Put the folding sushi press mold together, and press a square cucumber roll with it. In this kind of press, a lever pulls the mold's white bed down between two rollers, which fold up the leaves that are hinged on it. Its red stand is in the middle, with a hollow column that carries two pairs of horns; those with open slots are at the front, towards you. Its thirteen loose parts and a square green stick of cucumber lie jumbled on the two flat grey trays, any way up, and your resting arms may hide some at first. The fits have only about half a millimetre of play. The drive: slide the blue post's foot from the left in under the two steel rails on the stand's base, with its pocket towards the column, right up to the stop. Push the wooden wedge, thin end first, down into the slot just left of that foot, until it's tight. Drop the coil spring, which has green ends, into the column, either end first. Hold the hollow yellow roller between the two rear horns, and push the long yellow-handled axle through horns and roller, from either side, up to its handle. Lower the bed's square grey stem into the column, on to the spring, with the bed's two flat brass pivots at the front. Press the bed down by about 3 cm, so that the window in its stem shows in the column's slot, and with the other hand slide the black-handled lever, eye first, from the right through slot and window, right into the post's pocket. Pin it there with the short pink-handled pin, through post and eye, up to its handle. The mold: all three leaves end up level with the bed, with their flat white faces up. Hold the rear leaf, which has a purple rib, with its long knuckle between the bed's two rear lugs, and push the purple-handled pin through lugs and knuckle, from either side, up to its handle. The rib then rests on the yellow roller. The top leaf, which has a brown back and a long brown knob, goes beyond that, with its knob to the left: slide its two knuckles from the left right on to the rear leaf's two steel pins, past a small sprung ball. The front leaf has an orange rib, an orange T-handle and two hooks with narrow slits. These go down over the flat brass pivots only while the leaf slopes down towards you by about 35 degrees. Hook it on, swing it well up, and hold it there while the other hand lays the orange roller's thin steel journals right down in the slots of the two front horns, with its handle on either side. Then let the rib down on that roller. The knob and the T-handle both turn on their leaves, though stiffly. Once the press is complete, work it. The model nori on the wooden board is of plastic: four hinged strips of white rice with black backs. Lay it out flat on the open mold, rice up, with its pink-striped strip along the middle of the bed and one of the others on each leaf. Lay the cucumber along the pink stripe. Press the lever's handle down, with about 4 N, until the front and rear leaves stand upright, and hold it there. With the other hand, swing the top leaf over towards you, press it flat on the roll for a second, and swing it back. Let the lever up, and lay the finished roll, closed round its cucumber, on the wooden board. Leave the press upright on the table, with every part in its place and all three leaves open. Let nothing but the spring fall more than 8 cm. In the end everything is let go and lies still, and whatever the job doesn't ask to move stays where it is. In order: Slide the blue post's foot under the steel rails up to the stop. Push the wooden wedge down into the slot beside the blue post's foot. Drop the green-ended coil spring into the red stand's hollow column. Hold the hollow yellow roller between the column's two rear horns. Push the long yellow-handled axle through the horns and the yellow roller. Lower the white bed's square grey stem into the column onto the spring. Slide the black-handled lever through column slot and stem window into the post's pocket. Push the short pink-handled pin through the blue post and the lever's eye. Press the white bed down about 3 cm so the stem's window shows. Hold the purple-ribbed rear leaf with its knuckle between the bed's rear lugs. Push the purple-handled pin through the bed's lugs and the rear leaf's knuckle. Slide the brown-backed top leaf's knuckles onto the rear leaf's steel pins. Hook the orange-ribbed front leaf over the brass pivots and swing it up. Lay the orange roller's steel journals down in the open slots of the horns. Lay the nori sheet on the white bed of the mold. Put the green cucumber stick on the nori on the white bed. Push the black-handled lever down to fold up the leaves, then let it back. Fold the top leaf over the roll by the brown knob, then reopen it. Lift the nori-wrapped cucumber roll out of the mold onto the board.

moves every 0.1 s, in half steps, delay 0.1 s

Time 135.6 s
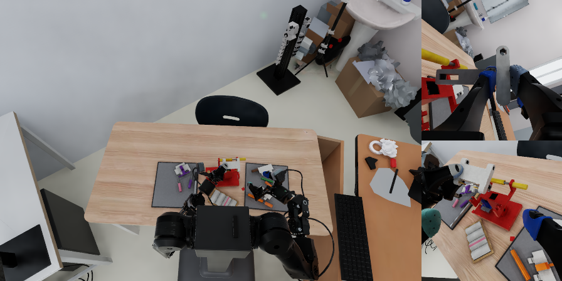C562 R545746337434536566575536556093e575729250 L514752356565490576523408469014e456745271

Re535470498 L495492521470506481490e529506497
R499504498 L493490522470504477490
L494502519469504480490
L495504518472504480490
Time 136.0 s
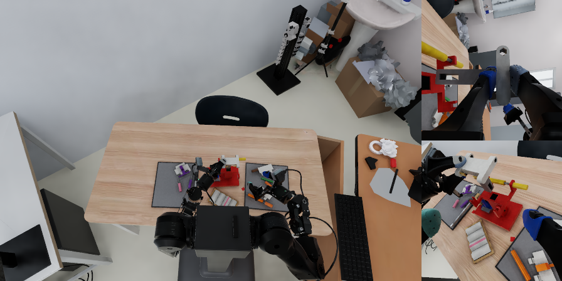C562 R545746337434536566575536556093e578726250 L513751360567498574509401490014e461746271

Re526474502 L496502512483502485490e549504498
Re530470501 L496510505494500495490
R499504496 L498516501
L500518500
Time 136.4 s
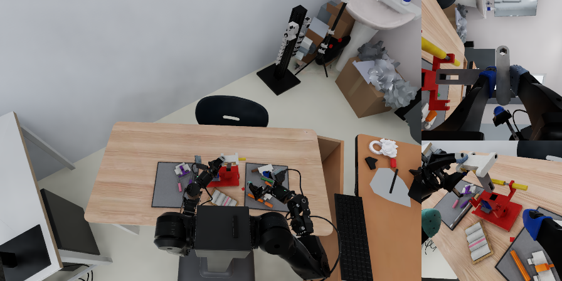C562 R545746337434536566575536556093e581724250 L512752362568500574501400499014e468747271

L500518500e516500499
Re521478503 L500518500e518500498
Re525474505 L500512500
L500508500
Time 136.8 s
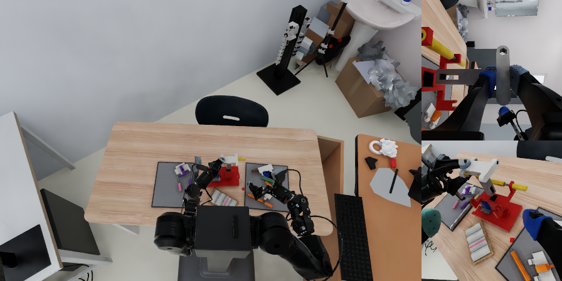C562 R545746337434535566575536556093e582722251 L512754362568500574501400499014e470747271

hold
hold
hold
hold
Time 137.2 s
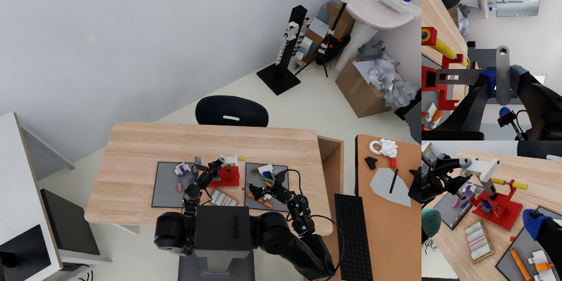C562 R545746337434535566575536556093e583721251 L512755362568501574501400500014e470747271

hold
hold
hold
L502504496
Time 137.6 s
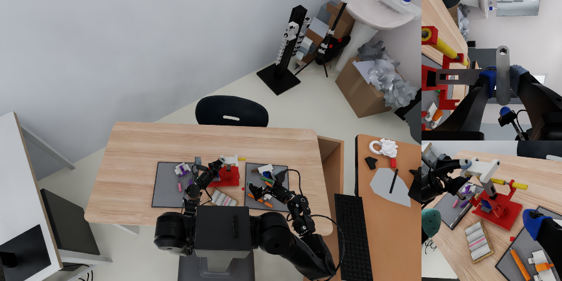C562 R545746337434536566575536556093e584720251 L512755362568501574501400500014e470747271

L501510494
L502510496
L502512496
L502510496499498498490
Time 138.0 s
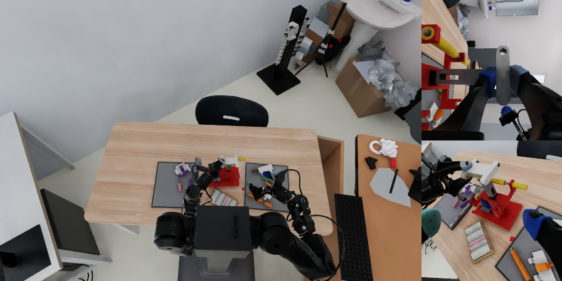C562 R545746337434536566575536556093e584720251 L513756362568500573501400499014e471747271

L501508497
L501504497
hold
hold
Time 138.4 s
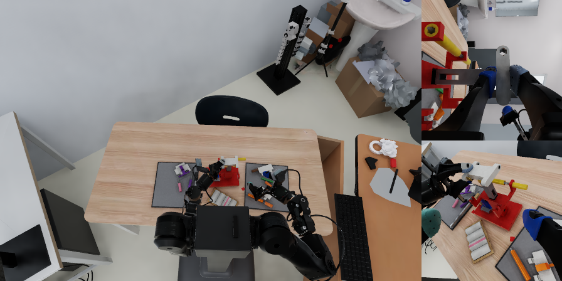C562 R545746337434536566575536556093e584720251 L513758361567500574500400500014e471747271

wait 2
L498502501
L496504505
L496508505
L498512504
L498514504
L498514501
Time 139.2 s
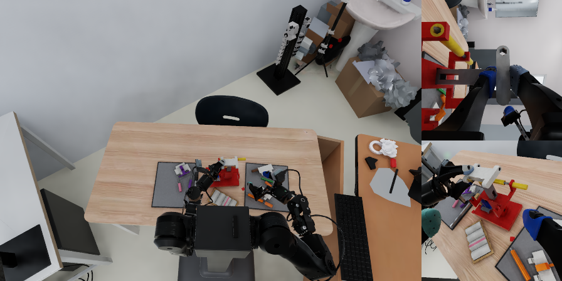C562 R545746337434536566575536556093e584720251 L512759361567500574500400500014e471747271

L500508500
L500506500
hold
hold
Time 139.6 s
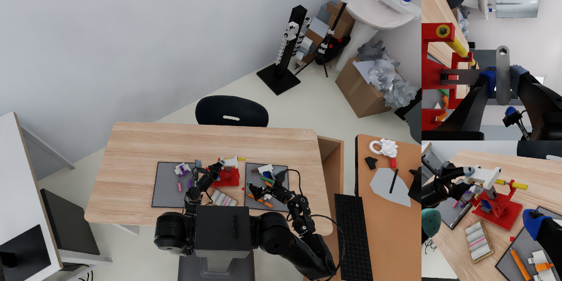C562 R545746337434536566575536556093e584720251 L512760361567500575500400500014e471747271

hold
hold
hold
hold
hold
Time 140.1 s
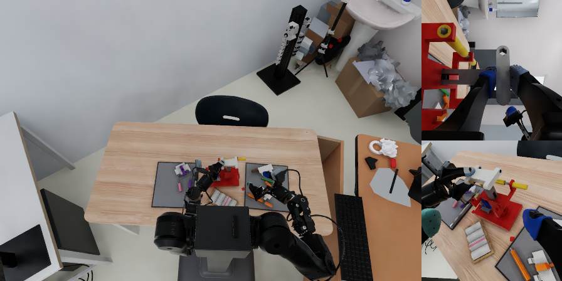C562 R545746337434536566575536556093e584720251 L512760361567500574500400500014e471747271

L500506500
L500512500
L500510500
L500512500
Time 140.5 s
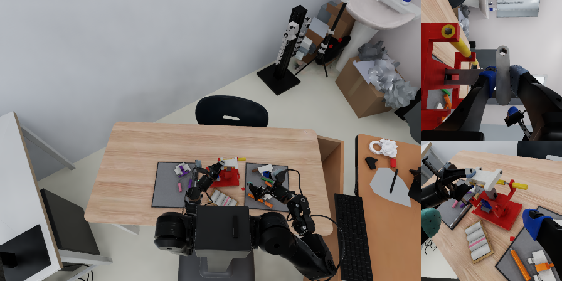C562 R545746337434536566575536556093e584720251 L512762361567500574500400500014e471747272

L500514500
L500514500
L500510500
L500506500501500502514
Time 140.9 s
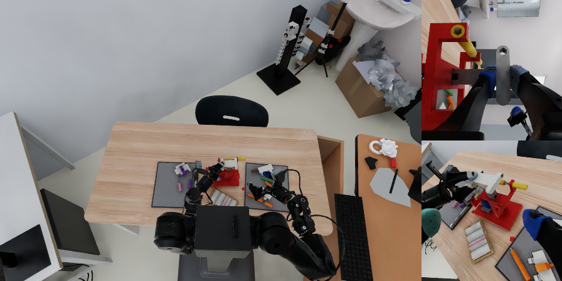C562 R545746337434536566575536556093e584720251 L512764361567500574500400500014e471747272

L500502500501500502512
L498500501500500500509
hold
hold
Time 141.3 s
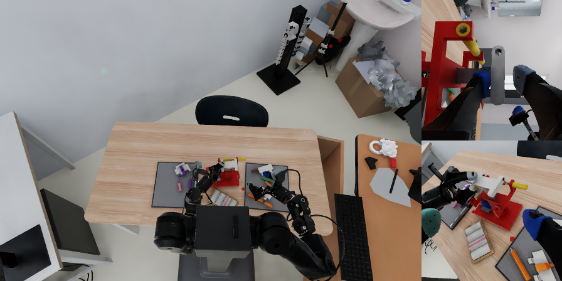C562 R545746337434536566575536556093e584720251 L512765361568501574501400501025e471747272

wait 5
L488498486
L475496471
L467510467497502514500
L468524471496504529500
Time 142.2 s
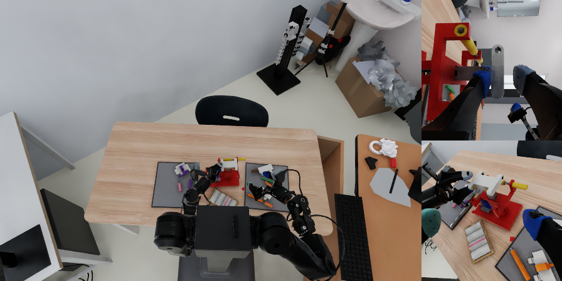C562 R545746337434536566575536556093e584720251 L509764359568501574502400500025e469747270

L471526476496506537491
L474530476493506536491
L475528478493506536495e482496484
L476528480493506536500e483496485
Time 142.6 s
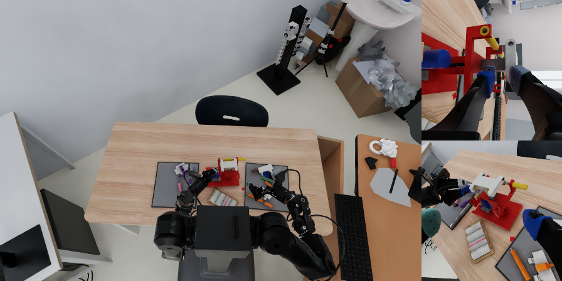C562 R545746337434536566575536556093e584720251 L503769355568520571527404502017e463746266

L474528479492506537500
L474530479493508539500
L477528477494508538500
L479530476493508536500
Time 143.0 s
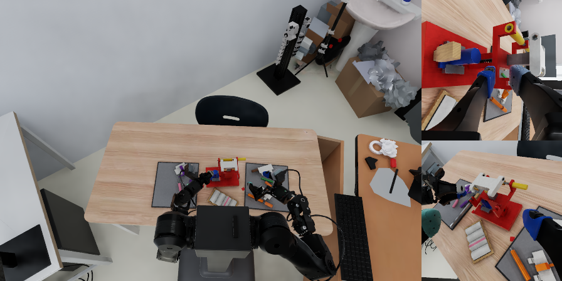C562 R545746337434536566575536556093e584720251 L497774353562540567552415503017e458745265

L477530477493506536500
L477528477493506536500
L477528477493506536500
L477528477493508536500
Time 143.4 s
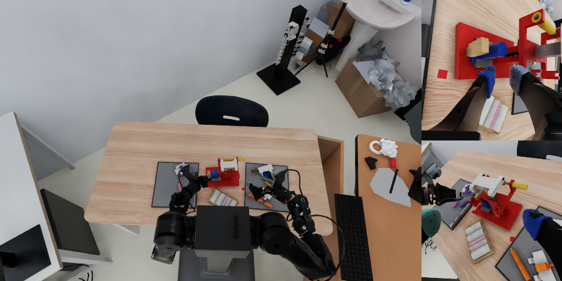C562 R545746337434536566575536556093e584720251 L492779350551558563573432504017e454744264

L475528478493508536500
L475526481494506538500
L476526483494506538500
L479526480493506536500
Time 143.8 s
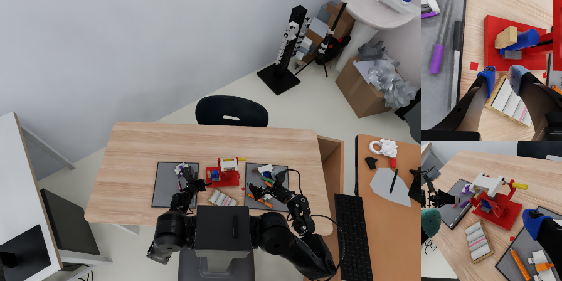C562 R545746337434536566575536556093e584720251 L486785346536572559589454502017e450743265

L476524483495506535500
L477522484495508535500
L475524485495506535500
L478522486494504531500
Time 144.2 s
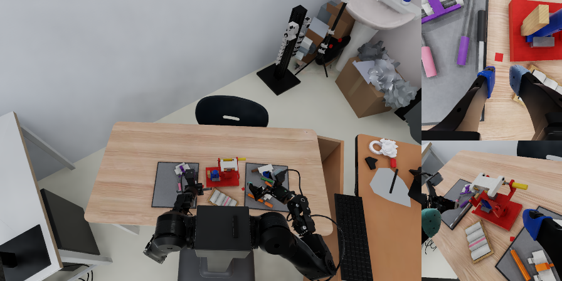C562 R545746337434536566575536556093e584720251 L481789343518582555598478499017e448742266

L483522485494504523500
L490520492496502515500
L493520497498502511500e523508494
L494518499498500508500e527510494
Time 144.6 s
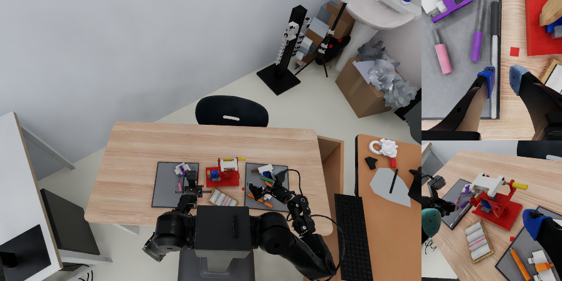C562 R545746337434536566575536556093e584720251 L478793342508584553600493497017e447742268

L496518498496498505500
L493524493496500508500
L497522495496500508500
L501514497
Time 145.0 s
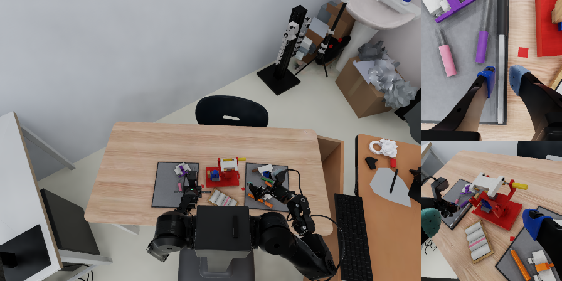C562 R545746337434536566575536556093e584720251 L476796342503585552600499497017e450743268

L502504499e515504494
L501504497e513504491
L501504494
L500506490
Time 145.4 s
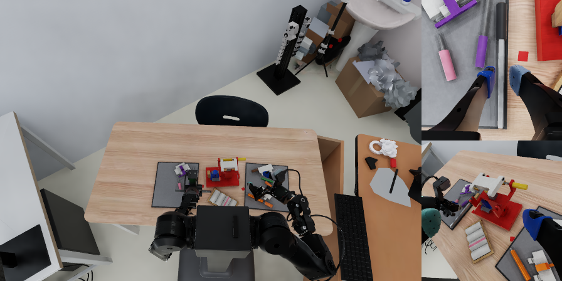C562 R545746337434536566575536556093e584720251 L477796344502585553600500496017e452744268

L500506490
L501504494
hold
hold
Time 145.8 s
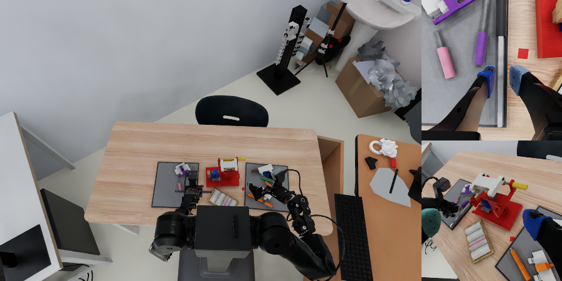C562 R545746337434536566575536556093e584720251 L477796343502585552600499496017e452744268

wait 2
L499518506500502493500
L497534514498502487500
L495534518499500491500
L501524523
L505516521
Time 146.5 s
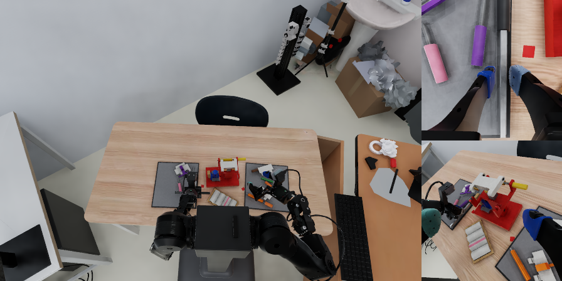C562 R545746337434536566575536556093e584720251 L476803343507586550600494495017e453744269

L504512517
L502504513502500499483
L501500509500500500483
L497484502500500500494
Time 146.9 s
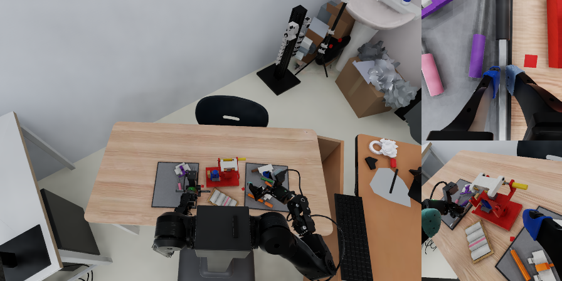C562 R545746337434536566575536556093e584720251 L477805346507586551600494496006e455745271

L494470502501498502494
L496446508503500501494
L501434504
L498452508
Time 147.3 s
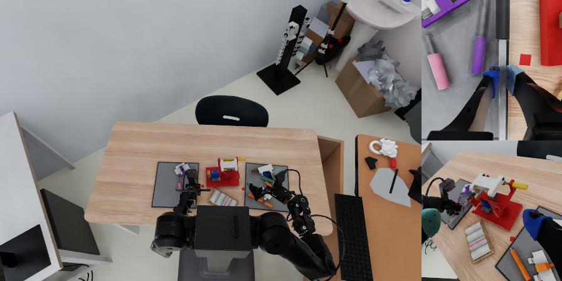C562 R545746337434536566575536556093e584720251 L477799346507586550600494496006e453745271

L500480507
L498496501
L497498502
L497498502
L498496504
L499496503
L499498503
hold
R503498501509494489460 L509474484503516501494
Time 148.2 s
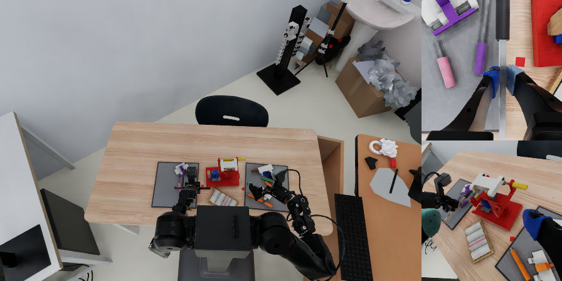C562 R545746337434536566575536556093e584720251 L477795346508586551600494495006e451744270

R506496501519486478460 L519452468502532499494
R506494501513488484460 L518462473502524499494
R508494504513488484465e526474514 L521462474502526499494
R509496503517484476478e531468517 L524452464502534499494
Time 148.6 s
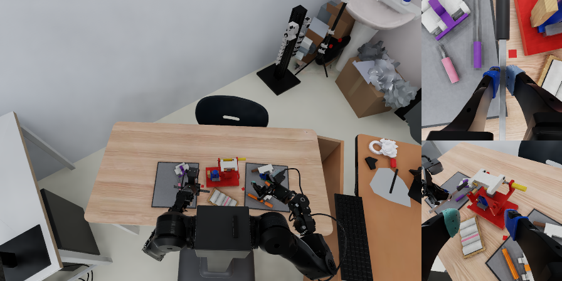C562 R546746337433537564574522564042e585720252 L478787343515585551598495480006e446741268

R506504498517482472491 L528442464503540501494
R505504497518482473500 L534442465503540501494
R507500500519482475500e522472514 L540444473504540499494
R509496503519482475500e527462518 L545448477504540499494
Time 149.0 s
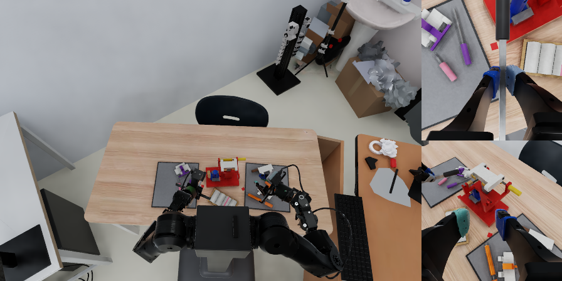C562 R547746336432541561566500575027e589715254 L484777336527584547589497455006e439738268

R509502499517482472500 L555452484504538499494
R506502498518482473500 L563450493506538498494
R506498501518482473500e517470515 L570456496503538498494
R506496501519482475500e521460517 L573462501503538498494
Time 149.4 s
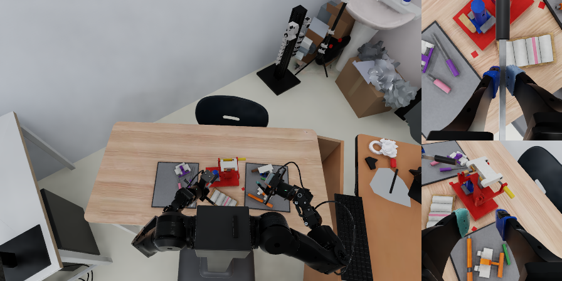C562 R548747336433547558554478581027e592711256 L494768332538584539574498433006e438738273

R504498499512488482500 L548474503504526499494
R503500498509490484500 L548482506504522499494
R503500498514486481500 L562484506501528502494
R502498499511488485500e513468515 L559482508502524499494
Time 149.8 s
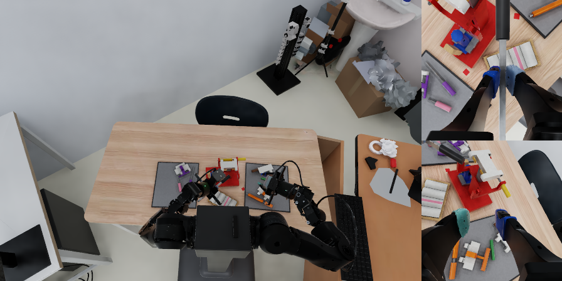C562 R549747336435552555541463583027e595705259 L505763333545583532559499419007e443740282

R501496502511490485500e513464515 L557484512502524499494
R503498501514486481500 L564488512501528502494e530492569
R503498501513488484500 L565484514503526501494e529486570
R503496501513490484500 L559486515503524501494
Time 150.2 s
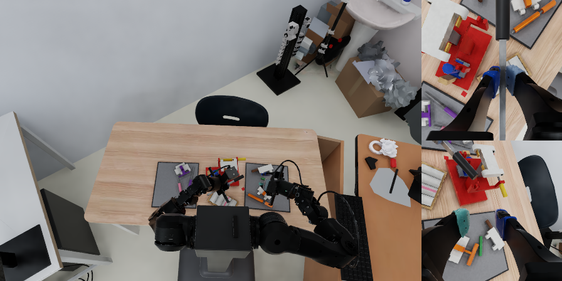C562 R550747336436555554529452583027e596701261 L517760335550583524543500410007e450741293

R501496502513488484500 L558488514503522501494
R501496502511490488500e505486507 L552490513503518501494
R501496502508492490500e505486507 L542492508501516502494e520480544
R500498500505494494500 L527496504500510500494e504478538
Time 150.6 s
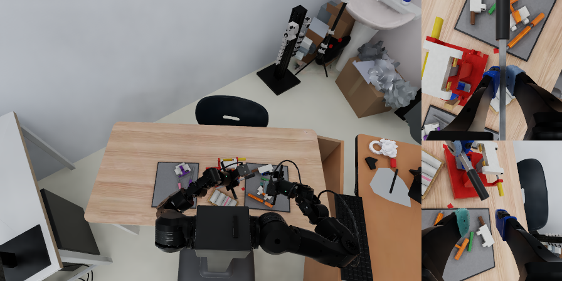C562 R551747336438557554518443580027e597700261 L528757337553583518530502405007e457739302

R500496500511490488500 L511498505
R504498499516484477500
R506496501521482474500
R504496502521482474500 Le491486516
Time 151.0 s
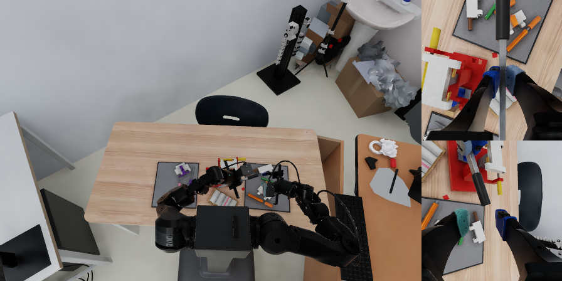C562 R552748336441561554503435576027e597699261 L530757337554583517527502404007e457736306

R503496501519482475500 Le491484518
R503496501520482476500
R499502506514488485500
R494506509505496494500
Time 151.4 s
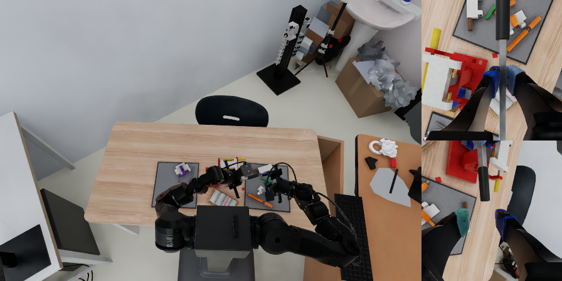C562 R553747336445563555481427565027e597699261 L530757338554583517527502404007e456735308

R494510509501498494500
R494508509504498495500 Le491484516
R493508512505498497500 Le490484517
R495510511504498495500 L498498504
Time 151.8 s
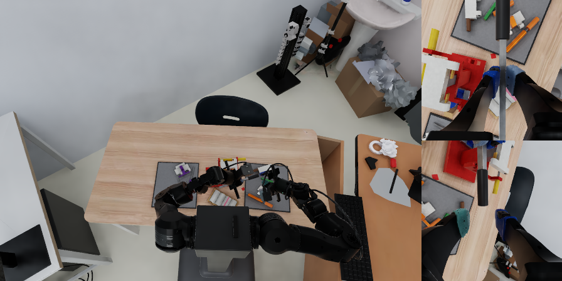C562 R551749337446564555477426563027e598696265 L530757337554582517527502404007e455734309

R498506508
R502500506
R503498505
R503498505
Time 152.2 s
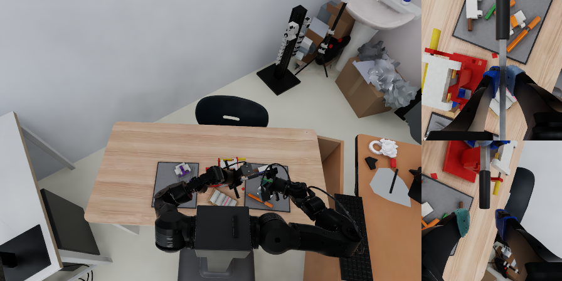C562 R550751338447565555474426562027e599695268 L530757337554583517527502404007e455733309

R502498503
R502498503
hold
hold
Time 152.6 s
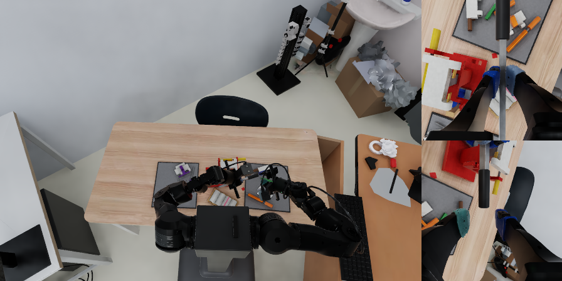C562 R551750338447564555474426562027e599694269 L530757338554583517527502404007e454733310

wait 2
R492508506498500504500
R486516512
R487522509496498501500
R491522504
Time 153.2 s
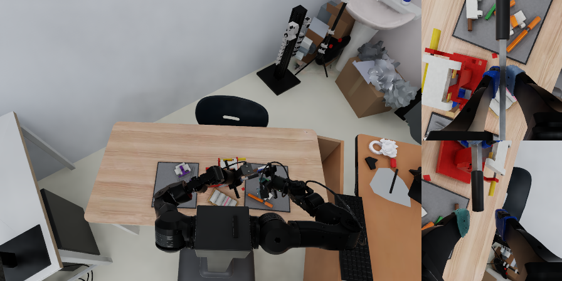C562 R549751341445562556477425562027e599691274 L530757338554583517527502404007e454733310

R492518503
R491516504 Le495490511
R492512503 Le493488512
R492512503
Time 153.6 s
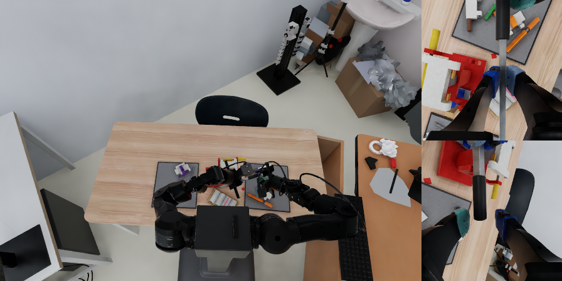C562 R547754342445563555477426563027e598687282 L530757338554582517527502404007e454732310

R492510506
R493508505
R497504499500498500473
R499502498500500500473e496490512
